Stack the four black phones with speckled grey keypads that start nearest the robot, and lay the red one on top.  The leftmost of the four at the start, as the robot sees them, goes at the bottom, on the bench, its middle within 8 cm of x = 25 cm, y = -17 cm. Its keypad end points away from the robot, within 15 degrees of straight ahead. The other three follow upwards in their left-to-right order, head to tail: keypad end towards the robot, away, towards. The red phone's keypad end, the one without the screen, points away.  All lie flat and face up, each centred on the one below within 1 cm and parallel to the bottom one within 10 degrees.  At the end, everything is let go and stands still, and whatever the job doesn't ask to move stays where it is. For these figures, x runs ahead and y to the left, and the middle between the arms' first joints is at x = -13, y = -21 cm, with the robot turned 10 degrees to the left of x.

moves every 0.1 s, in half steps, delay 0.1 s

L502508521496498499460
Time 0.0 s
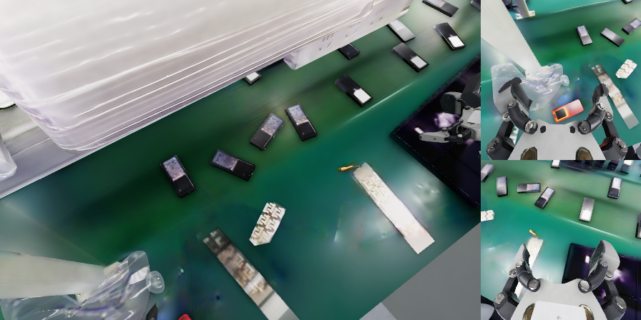C566 R612644343435558549561501579121e657630236 L446641238478555581596496529121e516629139

L504518542494496499460
L511520561494496499470
L514524568492496497489
L514516557494498497500
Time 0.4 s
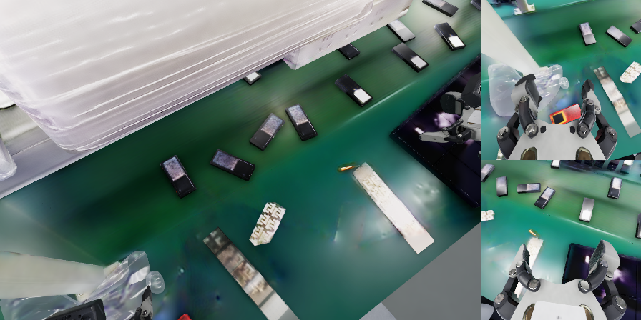C566 R612644343435558549561501579121e657630236 L446646246475560576595498532081e513632144

L512518557494496497500
L511524563492494497500
L515524572491496496500
L510512545
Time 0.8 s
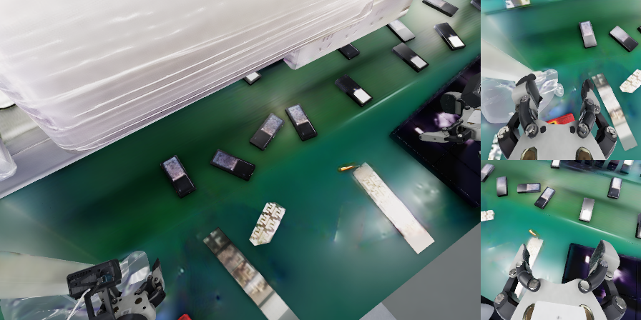C566 R612644343435558549561501579121e657630236 L448651257473565571593498537080e510635154

L510512547496498497500
L508524556492494499500
L515526572492496497500
L512514545
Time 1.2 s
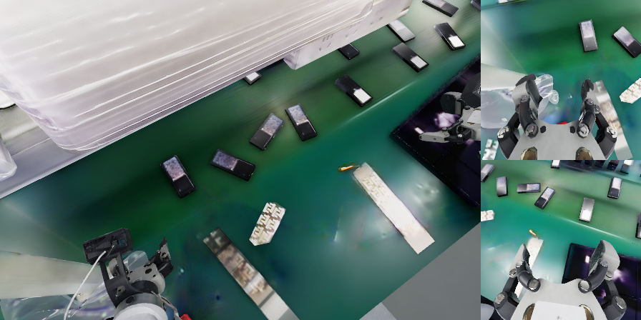C566 R612644343435558549561501579121e657630236 L450655268471569567592499540080e507637164

L508514544494498497500
L508524556491494496500e480498553
L515524572491494496500e480496565
L508512544
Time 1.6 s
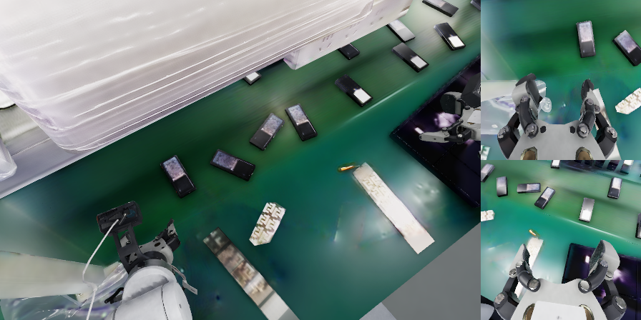C566 R612644343435558549561501579121e657630236 L451659278471573562590500543080e505637174

L510512545496498497500
L508524556492494497500
L515526572491496496500
L510514545494498497500
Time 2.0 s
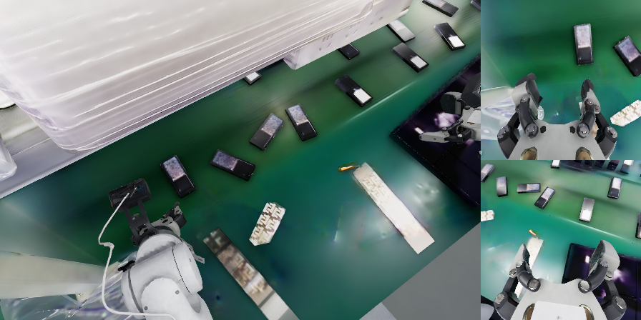C566 R612644343435558549561501579121e657630236 L453664290470577556588501547080e503635185

L508514542494496497500
L506524556491494496500
L515524572491496496500
L508512544
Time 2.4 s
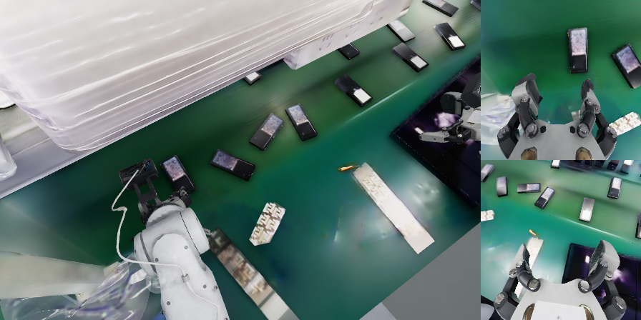C566 R612644343435558549561501579121e657630236 L454668298470580551587501550080e502632195

L509512540496498497500
L506518546494494497500
L509516549494496497500
L507512540494498497500
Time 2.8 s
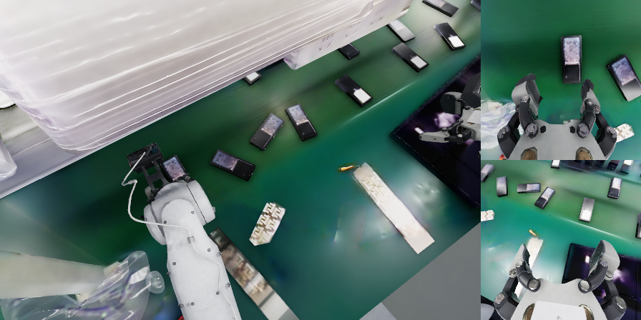C566 R612644343435558549561501579121e657630236 L456672308470583547585502552080e501628205

L502506523
L502502521498498500500
L502506521
L504506521498498500500
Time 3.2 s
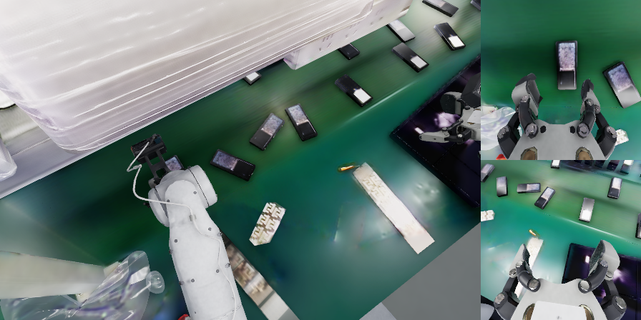C566 R612644343435558549561501579121e657630236 L456674313470584544585502553080e500624211

L503504517e485484516
L503502515498498498500e483486513
L496502509
L498502510
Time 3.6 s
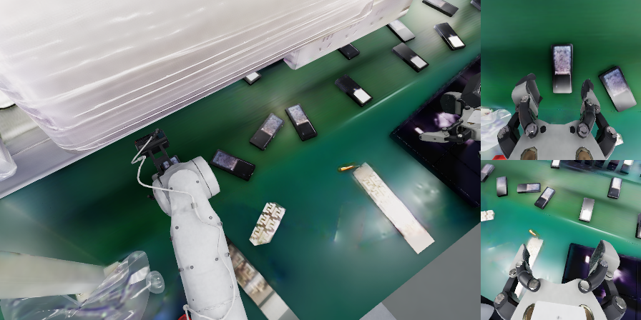C566 R612644343435558549561501579121e657630236 L457675315470585543584502554080e499622214

L502504513498500500500
L504504513
L502500509
hold
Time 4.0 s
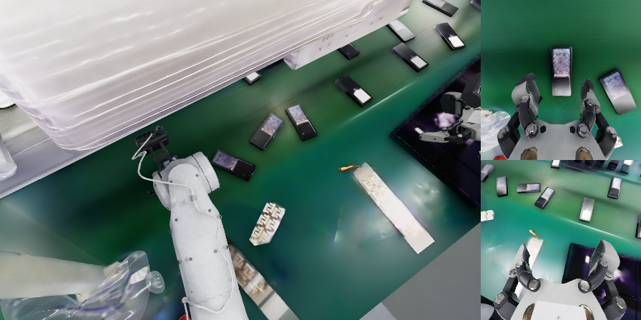C566 R612644343435558549561501579121e657630236 L457676317470586542584502555080e498620216

hold
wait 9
L498518498498498500500
L497534495
L499536494
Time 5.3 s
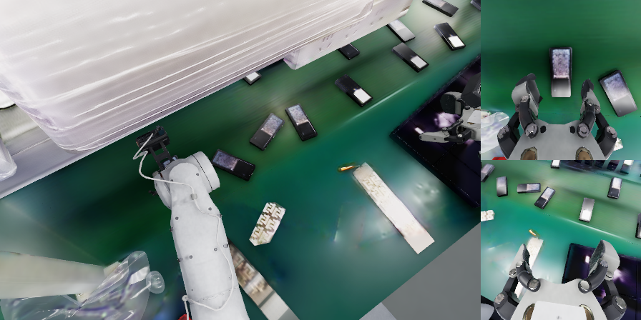C566 R612644343435558549561501579121e657630236 L457679317470586542583503555080e498620216

L499530496
L501528496
L501524496
L502518498
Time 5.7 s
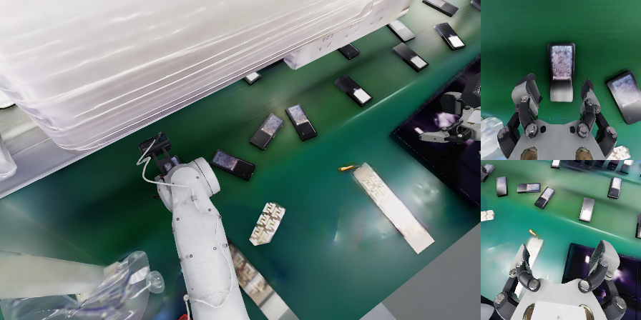C566 R612644343435558549561501579121e657630236 L457683317470586541583503555080e499620217

L500514500
L500512500e488498498
L500510500e488498498
L492512497
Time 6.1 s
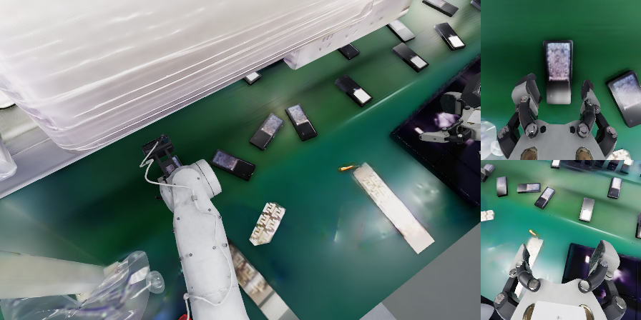C566 R612644343435558549561501579121e657630236 L458686317471586542583501555080e498619217

L494510497
L496504497
hold
hold
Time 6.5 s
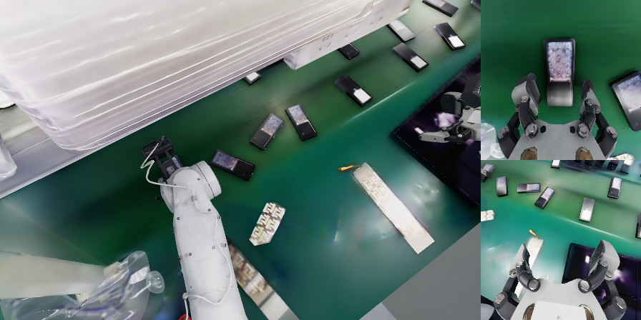C566 R612644343435558549561501579121e657630236 L457687317470586541583502555080e497619217

hold
hold
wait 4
L500500500500498500460
L500500500500498500460
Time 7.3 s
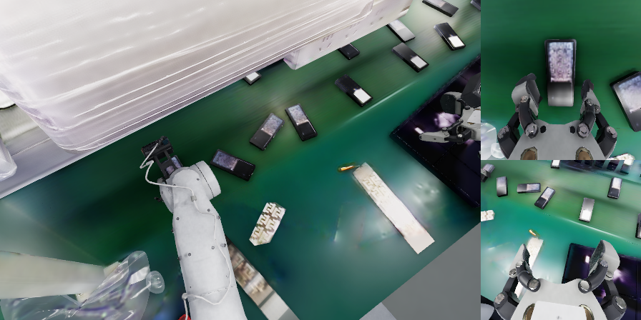C566 R612644343435558549561501579121e657630236 L457687317470586541583502556067e497619217

L502500500500500500460
L500502498500500500460
L502502498500500500460
L502500500500500500460
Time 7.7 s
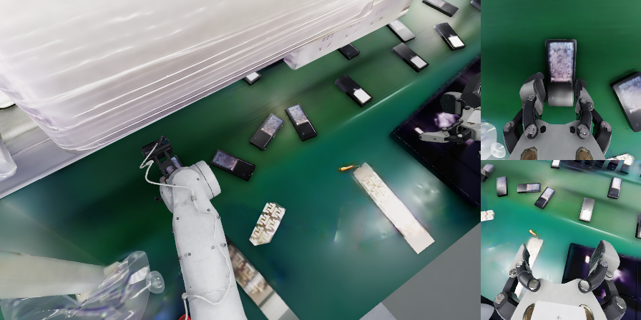C566 R612644343435558549561501579121e657630236 L457687317470586541583502556055e497619217

L500484500
L500466500
L498446502
L498436502
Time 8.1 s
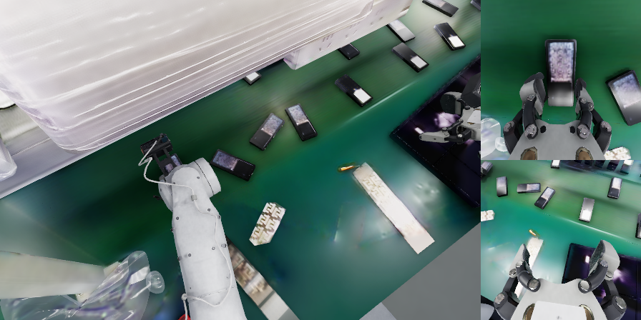C566 R612644343435558549561501579121e657630236 L457682316470587540583502556055e497620216

L497438504
L497444504
L496466501
L495486503
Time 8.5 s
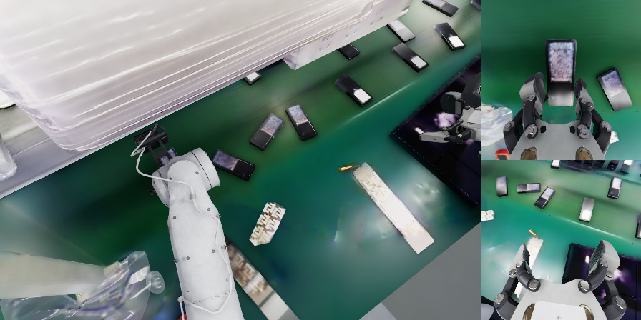C566 R612644343435558549561501579121e657630236 L457672316470586541583502556055e496620216

hold
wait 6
L504496501e500502498
L515488505501502504490e501504496
L535478511502504509490e499506492
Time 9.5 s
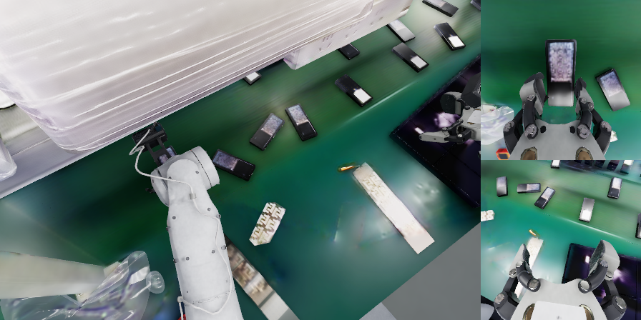C566 R612644343435558549561501579121e657630236 L458670317469586541583503556055e496620215

L559474513504506509490e498508487
L581474511504510509490e499512484
L605478505504514511490e499514482
L631486496504518509490e500516480
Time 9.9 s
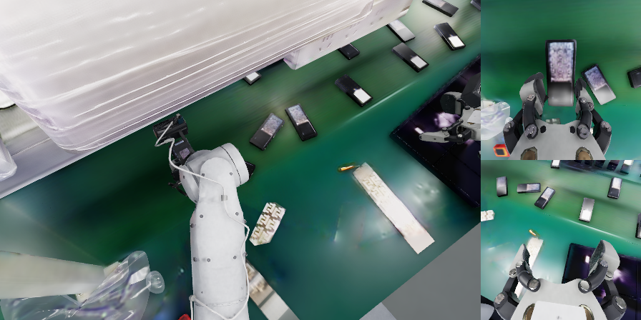C566 R612644343435558549561501579121e657630236 L470665319465582545585507553055e496621214

L654498484503520505490e498516477
L667510466502522500490e498516475
L672520449498526498490e498516475
L672532430495526495490e498514475
